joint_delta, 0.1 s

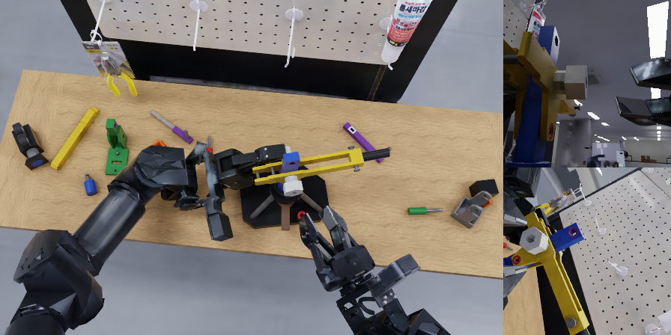R joints -14 -63 68 -123 -58 -32 -20, 384 -94 301, 84 55 -2, 49 -75 -45, 42. L joints -45 16 -53 -44 -71 -49 58, 501 -22 296, 25 -88 41, 10 -40 -91, 21. Camera 136 -7 1164, 36 4 -93, 11 -99 0

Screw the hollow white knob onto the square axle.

R500500500500500500500501 L502502501496501501493515
